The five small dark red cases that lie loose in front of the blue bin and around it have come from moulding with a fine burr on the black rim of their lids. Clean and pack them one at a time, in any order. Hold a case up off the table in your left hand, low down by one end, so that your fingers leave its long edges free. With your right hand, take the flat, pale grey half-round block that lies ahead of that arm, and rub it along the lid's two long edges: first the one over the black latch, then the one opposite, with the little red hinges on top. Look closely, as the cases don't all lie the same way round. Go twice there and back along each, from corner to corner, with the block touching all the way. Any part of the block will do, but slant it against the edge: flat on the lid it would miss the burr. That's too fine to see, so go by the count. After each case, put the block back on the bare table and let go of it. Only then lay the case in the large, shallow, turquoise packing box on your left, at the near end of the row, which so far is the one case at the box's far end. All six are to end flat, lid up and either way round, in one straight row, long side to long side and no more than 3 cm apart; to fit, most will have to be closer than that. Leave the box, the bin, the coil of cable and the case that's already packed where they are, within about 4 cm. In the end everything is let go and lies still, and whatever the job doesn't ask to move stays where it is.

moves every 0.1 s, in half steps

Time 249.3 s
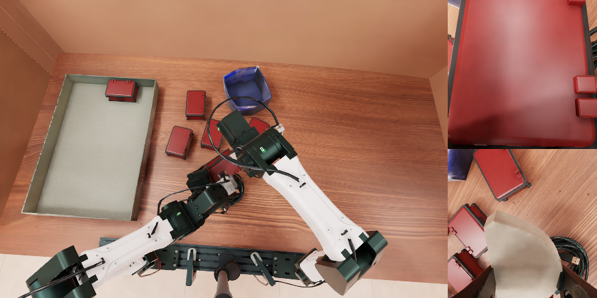C571 R521672306506594534550527418045 L495698298516566573547560436072

R516518480501506512490 L519498492458502454490
R511512489497502506490 L521496490458502454490
R509512491494502505490 L523494488458502454490
R507508493 L523494488456502454490
R507508493 L523492488458504452490
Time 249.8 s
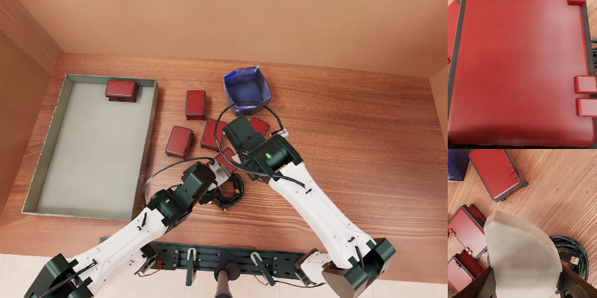C571 R523673305504594534548528417045 L495699298530578555562528427072

R505506493 L525492488458504452490
R501502494 L525494484456504454490
L525496484456506454490
L523496484456506454490
R486500497500496500490 L522496482454506454490
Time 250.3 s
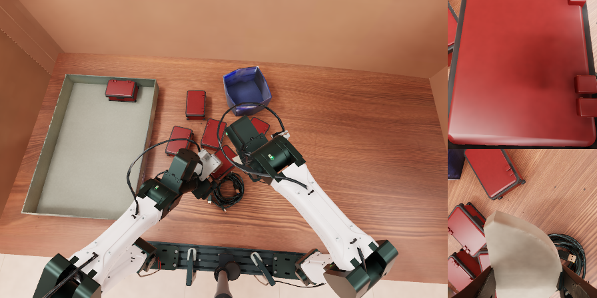C571 R523673304502594533548528417045 L495699298549579536568492427072

R474502496500492500490 L522492482454506454490
R453506492500486500490 L523490484460506457490
R439508489500482498490 L521488484466506461490
R437512490500482498490 L519488484471506466490
R447512497500486498490 L515488487477506472490
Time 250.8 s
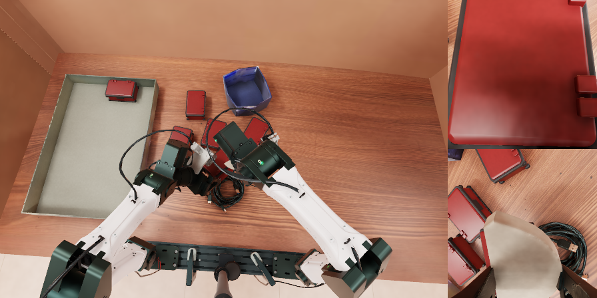C571 R516675301500594533554528421045 L497699297564575520565462434072

R458512500502490500490 L513488489480504474490
R464512501502492500490 L511490491480504474490
R468516499500492498490 L511490493480504476490
R471522495498492496490 L511490493482504478490
R473524494497494494490 L509488493484504479490
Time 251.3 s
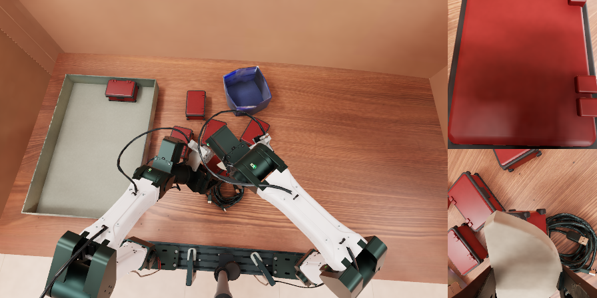C571 R511675301496593535557531424045 L498698296571569512561449439072

R477524494495494494490 L507490491488504481490
R482528496495494494490 L507490493486504479490
R484530495497496494490 L507490493484504477490
R485528493495496494490 L507492493486504481490
R489526493495496494490 L507490493493504485490
